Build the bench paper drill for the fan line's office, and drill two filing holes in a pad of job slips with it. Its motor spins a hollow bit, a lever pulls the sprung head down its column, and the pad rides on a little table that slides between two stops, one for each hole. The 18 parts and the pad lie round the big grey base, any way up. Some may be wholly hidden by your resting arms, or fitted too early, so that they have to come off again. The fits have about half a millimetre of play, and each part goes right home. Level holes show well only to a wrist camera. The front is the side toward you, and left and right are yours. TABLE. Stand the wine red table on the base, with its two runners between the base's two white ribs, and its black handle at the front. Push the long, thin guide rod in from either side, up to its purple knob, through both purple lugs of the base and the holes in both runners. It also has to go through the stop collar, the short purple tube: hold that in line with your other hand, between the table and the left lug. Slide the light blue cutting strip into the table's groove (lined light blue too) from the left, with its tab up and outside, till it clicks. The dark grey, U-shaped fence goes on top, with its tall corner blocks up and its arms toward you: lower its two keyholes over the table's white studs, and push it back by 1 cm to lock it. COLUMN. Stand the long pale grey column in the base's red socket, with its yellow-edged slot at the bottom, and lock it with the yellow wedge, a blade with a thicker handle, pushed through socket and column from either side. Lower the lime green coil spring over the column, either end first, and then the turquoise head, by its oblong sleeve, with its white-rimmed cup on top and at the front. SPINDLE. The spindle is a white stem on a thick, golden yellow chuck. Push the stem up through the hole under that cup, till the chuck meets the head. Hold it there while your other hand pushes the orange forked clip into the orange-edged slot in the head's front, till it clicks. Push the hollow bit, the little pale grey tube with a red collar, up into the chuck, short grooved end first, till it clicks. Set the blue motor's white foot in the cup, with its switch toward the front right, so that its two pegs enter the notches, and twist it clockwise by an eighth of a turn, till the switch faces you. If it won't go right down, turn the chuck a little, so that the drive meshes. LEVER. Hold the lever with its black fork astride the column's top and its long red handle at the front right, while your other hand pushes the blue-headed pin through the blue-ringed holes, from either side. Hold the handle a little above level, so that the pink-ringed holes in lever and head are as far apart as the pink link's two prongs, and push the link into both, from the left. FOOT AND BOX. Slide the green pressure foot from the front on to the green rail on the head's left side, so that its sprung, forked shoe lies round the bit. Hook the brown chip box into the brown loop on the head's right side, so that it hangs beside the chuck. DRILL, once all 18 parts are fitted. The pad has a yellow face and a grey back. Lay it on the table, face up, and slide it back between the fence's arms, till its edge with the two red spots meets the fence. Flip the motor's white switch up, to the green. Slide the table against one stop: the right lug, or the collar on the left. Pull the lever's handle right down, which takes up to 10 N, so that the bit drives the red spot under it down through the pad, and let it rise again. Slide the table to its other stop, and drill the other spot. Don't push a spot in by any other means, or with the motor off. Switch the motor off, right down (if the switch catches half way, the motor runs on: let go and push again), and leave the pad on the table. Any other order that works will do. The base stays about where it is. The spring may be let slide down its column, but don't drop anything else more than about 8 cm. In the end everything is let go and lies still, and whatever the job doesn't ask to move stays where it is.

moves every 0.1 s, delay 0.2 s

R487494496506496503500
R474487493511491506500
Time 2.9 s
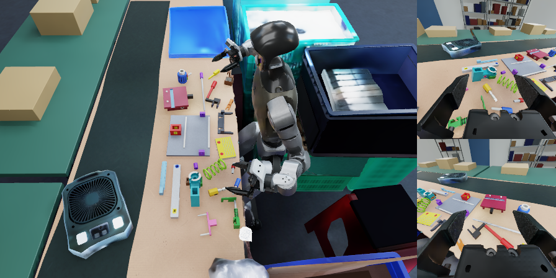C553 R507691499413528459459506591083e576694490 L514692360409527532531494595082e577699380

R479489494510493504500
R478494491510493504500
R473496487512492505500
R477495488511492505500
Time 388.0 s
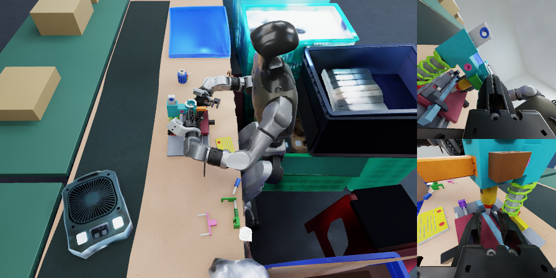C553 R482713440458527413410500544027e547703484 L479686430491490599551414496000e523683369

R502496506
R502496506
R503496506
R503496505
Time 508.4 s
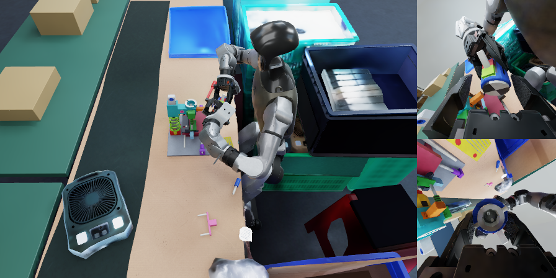C553 R510685429486549414581456461046e530678504 L511682433525516596577557471069e533681360

L504503505
L503503503
L503503502
L503503501
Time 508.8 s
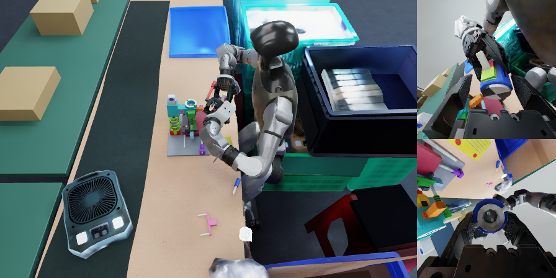C553 R510685429486549414581456461046e530678504 L511682434525516596577557471069e533681360

L503503501499501500460
L502502501499500500460
L502502501499500499460
L500500501500500499460
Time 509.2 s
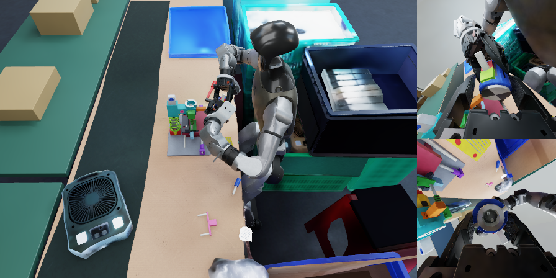C553 R510685429485549414581456461046e530678504 L511683434525516595576557470051e533681360

L500500501500500499460
L500500500500500500460
hold
hold
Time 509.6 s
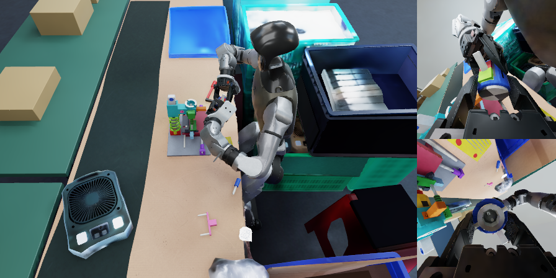C553 R510685429486549414581456461046e530678504 L512683434525517595577557470046e533681360

hold
hold
R500500500500500500515
R500500500500500500515
R500500500500500500513
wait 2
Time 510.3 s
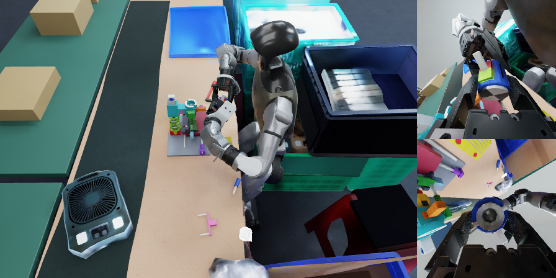C553 R510685429485549414581456461060e530678504 L512683434525517595577556470046e533682360

hold
hold
R502495509
R503489517
R505484523
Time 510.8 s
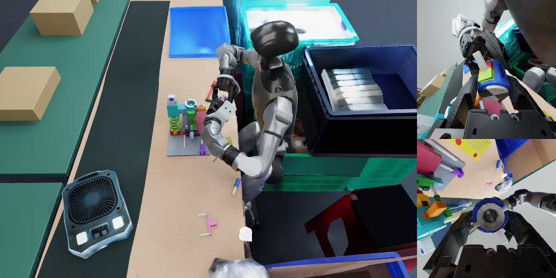C553 R510685430485550414581457461060e531677505 L512683434525517595577556470046e533682360

R506482524
R504487516
R502492507
R502496501
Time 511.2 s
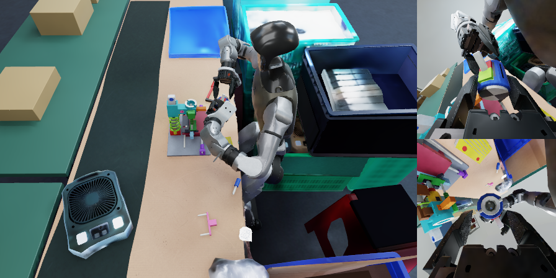C553 R511681438485550415581457460060e535674508 L512683434525517595577557470046e533681360

R501498500
hold
hold
hold
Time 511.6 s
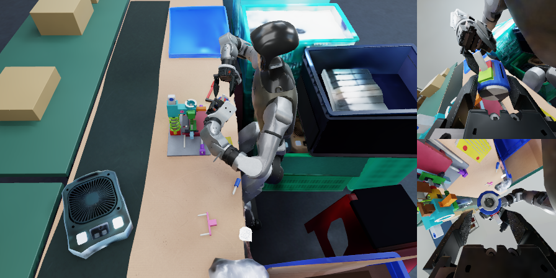C553 R511680438485550414582457461060e536674508 L512683434525517595577557470046e533681360

hold
hold
hold
R496497504498502497500
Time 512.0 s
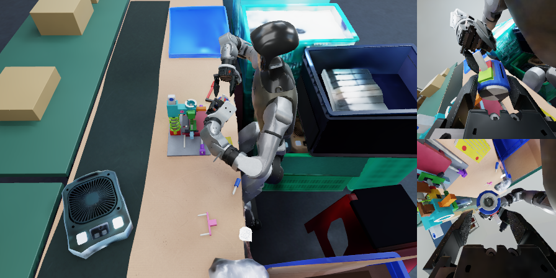C553 R511680438485549414581457461060e536674509 L512683434525517595577557470046e533681360

R491494507496504496500
R488493509495505495500
R488492509495505495500
R493495506496503496500
R491497505496503496500
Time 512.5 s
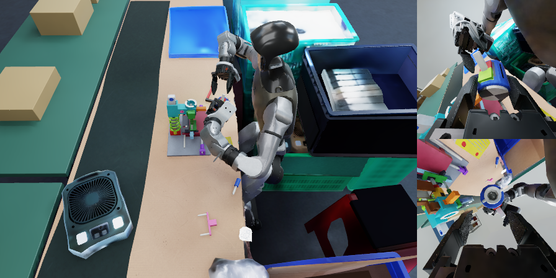C553 R508678440484546413577451460060e537674509 L512683434525517595577557470046e533681360

R488498504496504496500
R485498505495505496500e501499501
R483499506496506496500e502498501
R485500506497506497500
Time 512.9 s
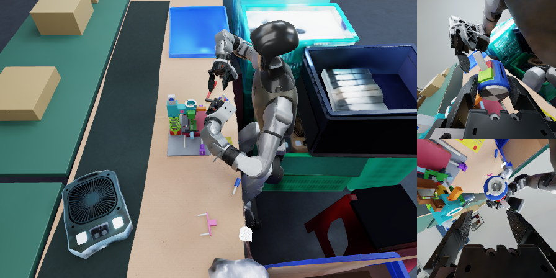C553 R504676442482541411572443460060e537674509 L512683434525517595577557470046e533681360

R485501506497506497500
R485501506496506497500
R483502506496506497500
R483503507496506497500
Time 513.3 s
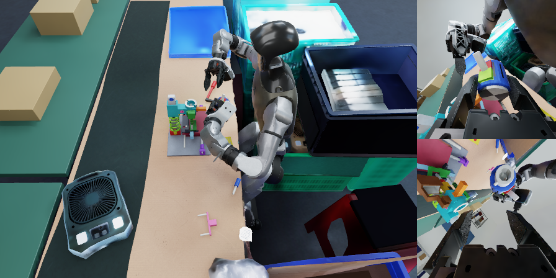C553 R499676444478538410566438458060e537674509 L512683434525517595577557470046e533681360

R483503507497506497500
R488502505498504498500
R488503506498504499506
R487504507498504499506e501500501
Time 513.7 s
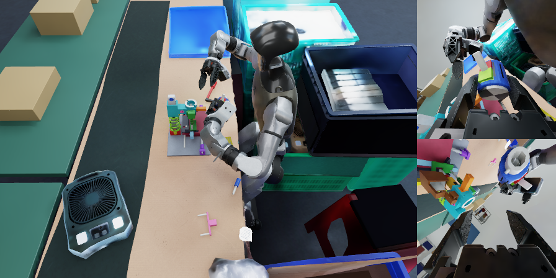C553 R494676446473534410560433456060e536675508 L512683434525517595577557470046e533681360

R485504508498505499500e502499501
R485505509499506499500
R485505509498506499500
R485505509498506499500
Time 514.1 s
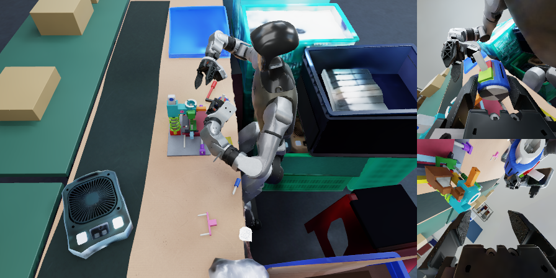C553 R489677449469532411557431455065e536676508 L512683434525517595577557470046e533681360

R488504507498505499500
R489504507499504500500 L499497501498500501490
R489505508499505500500 L497495501496500502490
R488506510499505500500 L496493501495501502490
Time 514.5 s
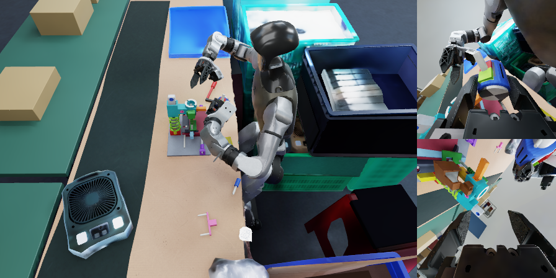C553 R485679452464530412552428454065e536677507 L511683434525518595576557469046e533681360

R488505511499505501500 L496493501495501502490
R487505512500505501500 L496493501495500502490
R487505511500505501500e501499501 L496493501494500502490
R490504508500504500500 L497494500496500501490
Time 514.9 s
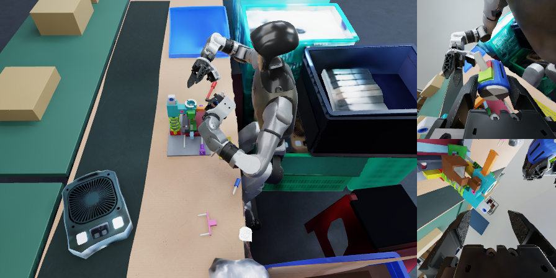C553 R480681455458528414548426453065e536678507 L510680435525525593573558465046e530678360

R491505509500504501500 L496494500495500502490
R492506510500504501500 L495494501494500503490
R491507512501505501500 L494493501493501504490
R490506513501505501500 L494494501492501503490
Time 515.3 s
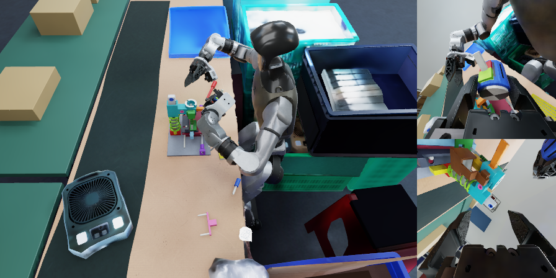C553 R477683458455527415545425452065e536678507 L509678435525531592571559461046e528675360

R490506512501505501500 L493495500492500502490
R490506513501505502500 L493496501493499501490
R492506513501504502500 L494497501494499501490
R492507514501504502500 L494497501494500502490
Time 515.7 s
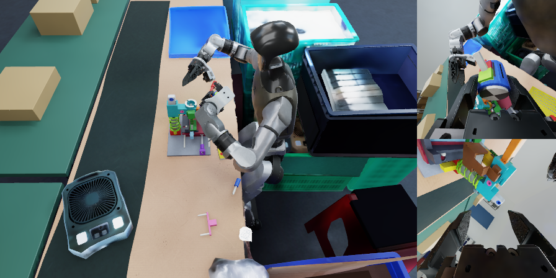C553 R474685463450528418542425449065e537679507 L507676435524542588566559454046e525671361

R492507514501504502500 L493497501494500502490
R492507514502505502500 L492497500493500502490
R493507514502505501500 L492498500493499503490
R495504509501503501500 L493499500495499502490
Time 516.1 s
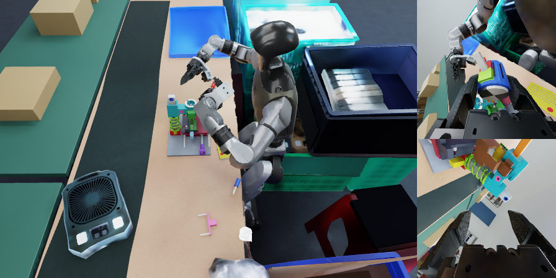C553 R471688468445528421540426446065e537679507 L506674436524550584563558448046e522668363

R497501505 L490497501492499504490
L487494501487500506490
L487495501488499506490
L486497500486499506490
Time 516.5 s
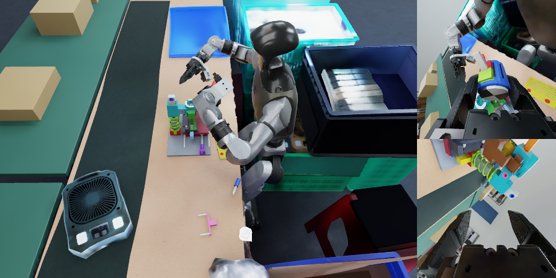C553 R470690471442527423538426445065e538679507 L504671436522559578558557441046e519664365

L484496500484499508490
L486496500488499506490
R501498499 L484498499487498506490
L483497500484499508490e494472515
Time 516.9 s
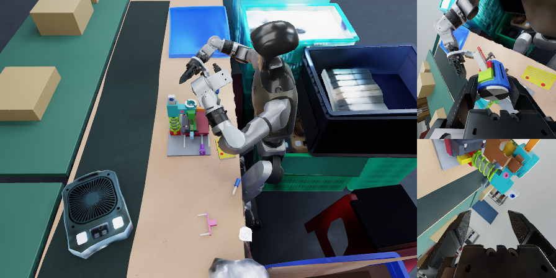C553 R470690471442528423538426444065e538679507 L501669437516573567551552431046e515656370

L486496501488499507490e497472511
L485500498487498506490
L485500499485499506490
L482496501482500511490
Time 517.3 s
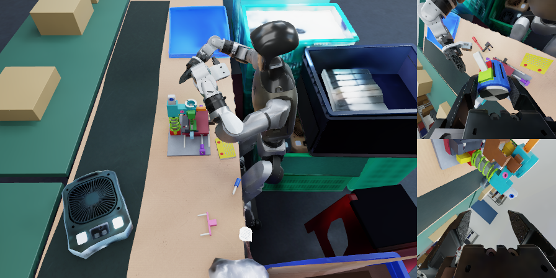C553 R470689471442528423539427444065e538679507 L497668437510583554546545423046e513648376

L479497499481499512490
L478499499480499512490e503471525
L478501498480499511490
L479506497480499510490
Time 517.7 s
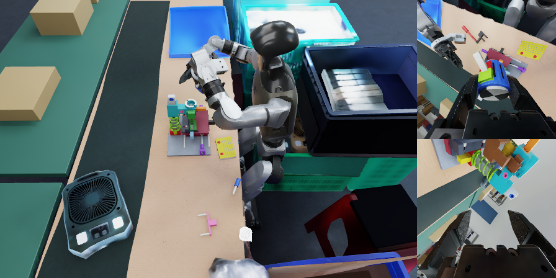C553 R470689471442528423539427444065e538679507 L492666439498594534537532413046e512640384

L480508497481499510490
L485505497488498507490
L485506497490498506490
L486507497491498507490e504492514
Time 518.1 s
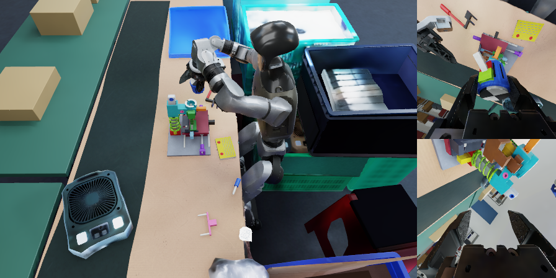C553 R470689471442528423539427444065e538679507 L488668439488598513531516406046e513633392

L486507498489499508490e505490516
L487506497491498507490
L490508498495498504490
L491506498497497504490
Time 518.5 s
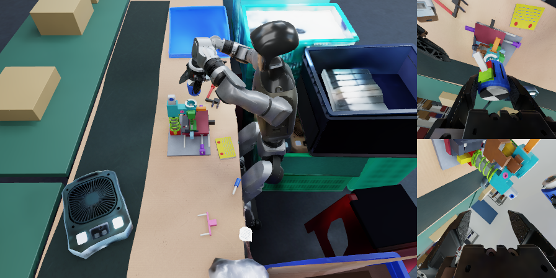C553 R470689471442528423539427444065e538679507 L485671439480598501528507404046e514630396

L491506498497497504490e504494506
L492506498497497503490e505493508
L493506498498498502490
L493506497498498502490
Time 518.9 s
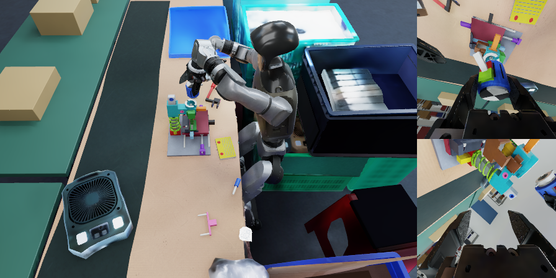C553 R470689471442528423539427444065e538679507 L484673439477597497528504404046e515630399

L493504498499498502490
L494503498498498503490
L493503498498498503490e505495507
L492504498498498503490e505494508
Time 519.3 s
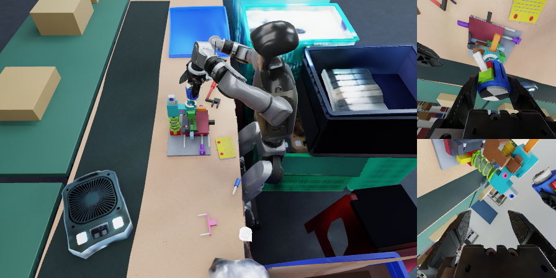C553 R470689471442528423539427444065e538679507 L484676439478597496528503404046e516629400

L493504498498497502490
L492504497499497502490
L492502498499497503490
L492502498499497504490
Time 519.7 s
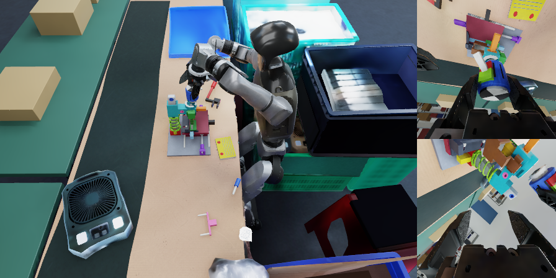C553 R470689471442528423539427444065e538679507 L483678439476597493527499404046e516628402

L492503498498498504490
L492501497498498503490
L492499497499498503490
L492498497500497503490e504496504
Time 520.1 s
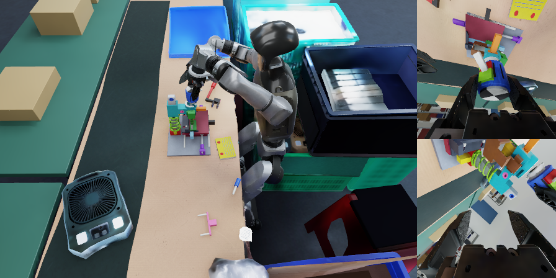C553 R470689471442528423539427444065e538679507 L483680439476597492527499404046e517628403

L492497497500497503490e504496503
L494498497500497502490
L494498498500497502490
L495498498
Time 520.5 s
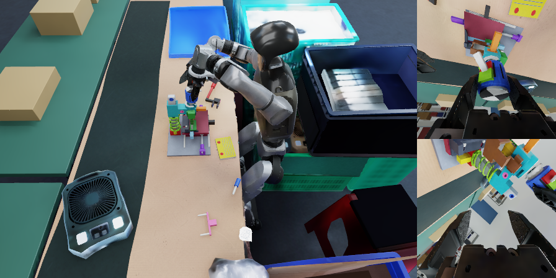C553 R470689471442528423539427444065e538679507 L482680439474596491527498404046e517627404

L496498498
L498498499
L498498500
hold
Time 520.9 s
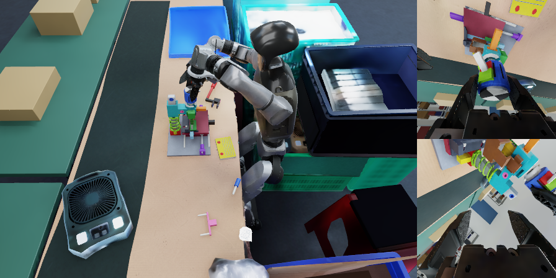C553 R470689471442528423539427444065e538679507 L481679438473596490529499404046e517627404

hold
hold
hold
L501501501
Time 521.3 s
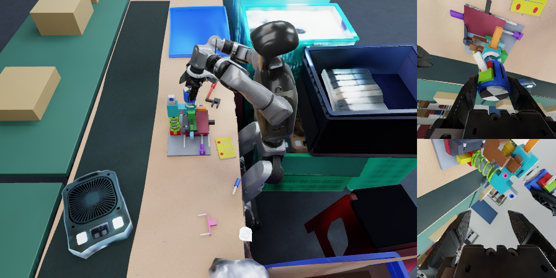C553 R470689471442528423539427444065e538679507 L481679438473596490530499404046e517627404

L501503502501501500490
L501502502
L501502500
hold
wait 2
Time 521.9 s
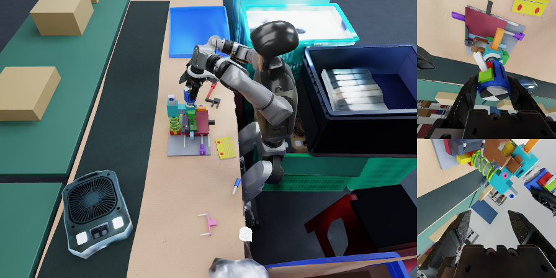C553 R470689471442528423539427444065e538679507 L481680439473596492528500404046e517627404

hold
hold
hold
hold
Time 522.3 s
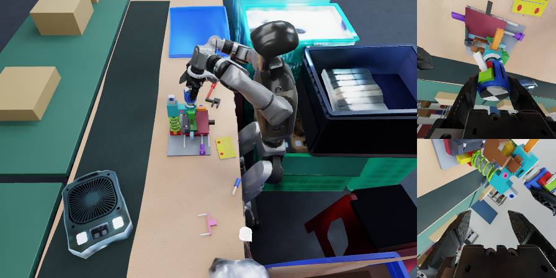C553 R470689471442528423539427444065e538679507 L481680439473596492529500404046e517627404

hold
L500501500
L500503500
L500505500
L500505500
L500506499
L500506499
L500506500
